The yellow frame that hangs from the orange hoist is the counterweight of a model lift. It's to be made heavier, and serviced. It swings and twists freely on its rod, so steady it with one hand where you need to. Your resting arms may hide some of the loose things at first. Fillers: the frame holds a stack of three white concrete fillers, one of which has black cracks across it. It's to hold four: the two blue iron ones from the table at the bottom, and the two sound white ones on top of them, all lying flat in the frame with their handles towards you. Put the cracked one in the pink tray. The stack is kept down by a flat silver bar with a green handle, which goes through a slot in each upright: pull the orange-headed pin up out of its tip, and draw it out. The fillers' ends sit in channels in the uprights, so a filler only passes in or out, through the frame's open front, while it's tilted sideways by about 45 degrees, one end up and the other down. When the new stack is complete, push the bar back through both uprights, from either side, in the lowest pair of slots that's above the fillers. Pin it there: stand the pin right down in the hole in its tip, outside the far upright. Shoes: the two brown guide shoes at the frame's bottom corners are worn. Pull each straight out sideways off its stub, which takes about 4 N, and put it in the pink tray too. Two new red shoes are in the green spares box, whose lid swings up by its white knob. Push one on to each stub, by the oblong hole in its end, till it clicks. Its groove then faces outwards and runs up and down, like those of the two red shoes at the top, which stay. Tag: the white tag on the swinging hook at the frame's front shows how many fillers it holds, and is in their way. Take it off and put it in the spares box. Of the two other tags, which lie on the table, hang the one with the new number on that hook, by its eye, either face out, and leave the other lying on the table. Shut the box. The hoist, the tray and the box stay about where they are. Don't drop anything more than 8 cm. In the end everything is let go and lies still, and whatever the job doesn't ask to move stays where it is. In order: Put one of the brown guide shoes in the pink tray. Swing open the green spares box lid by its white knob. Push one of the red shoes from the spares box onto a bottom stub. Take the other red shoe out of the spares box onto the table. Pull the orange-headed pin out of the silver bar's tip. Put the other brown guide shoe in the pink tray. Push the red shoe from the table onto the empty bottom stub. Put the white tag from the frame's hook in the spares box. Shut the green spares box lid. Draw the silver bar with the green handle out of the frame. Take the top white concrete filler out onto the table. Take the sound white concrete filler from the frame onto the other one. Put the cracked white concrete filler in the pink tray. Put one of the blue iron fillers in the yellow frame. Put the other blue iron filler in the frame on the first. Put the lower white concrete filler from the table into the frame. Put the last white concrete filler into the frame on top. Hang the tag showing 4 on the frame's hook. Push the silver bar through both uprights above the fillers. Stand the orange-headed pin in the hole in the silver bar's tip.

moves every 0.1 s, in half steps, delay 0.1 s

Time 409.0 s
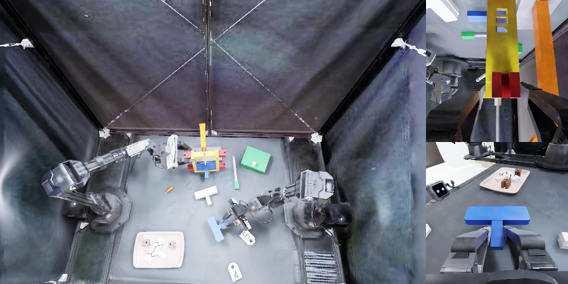C563 R508795294415539464537493407018 L478762363577564507491500600042

R463480567475574507490
R466484572475574509490
R470486572475574511490
R472488572473574513490
R472490570473574513490
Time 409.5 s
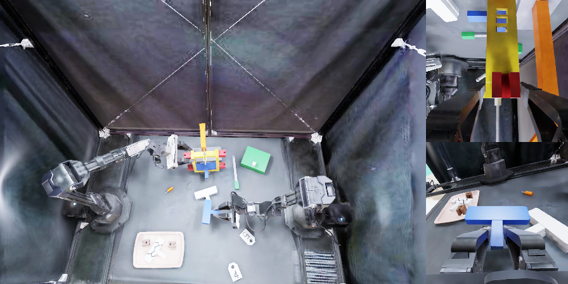C563 R500790307404529504489477403018 L478762363577564507491500600042

R475490567474574515490
R479492565474572515490
R485492560474570517490
R486490558472570517490
R490492553472570519490
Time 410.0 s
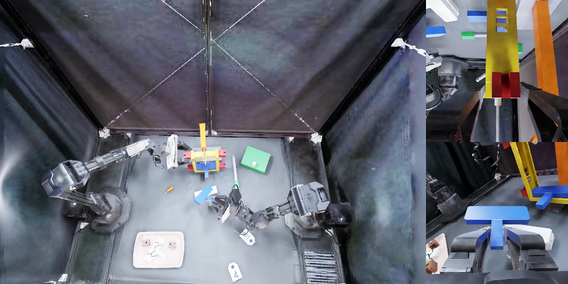C563 R495785322417523550445454430018 L478762363577564507491500600042

R492490549472568519490
R496492551472568521490
R498492551470568522490
R498494553474558519490
R498494557480548514490
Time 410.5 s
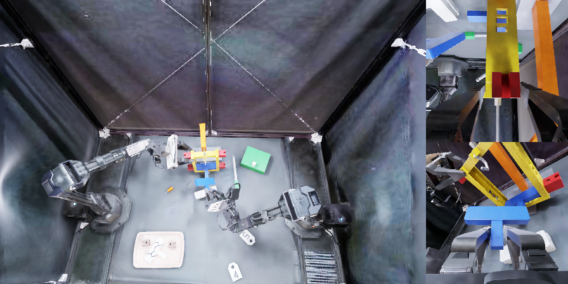C563 R493782333447527581431431477018 L478762363577564507491500600042

R499500559489528507490
R499502559496514502490
R496504535
R494504517
R492504503
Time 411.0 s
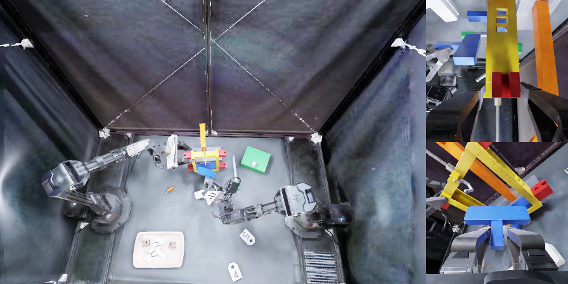C563 R494781344461531587433426496018 L478762363577564507491500600042

R492504501
R492502501
R494502501
hold
hold
